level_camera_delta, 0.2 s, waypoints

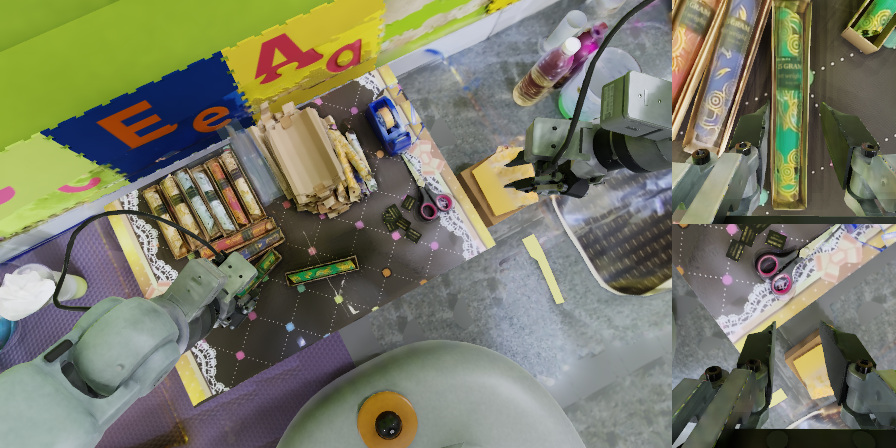R 240 581 166, -34 94 6, 14 -2 99, 28. L -149 729 19, 21 95 23, 75 -1 -66, 32. Camera 753, 0 99 16, 100 0 0

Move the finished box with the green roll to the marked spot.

R500500500500500500501 L497508500500501501495
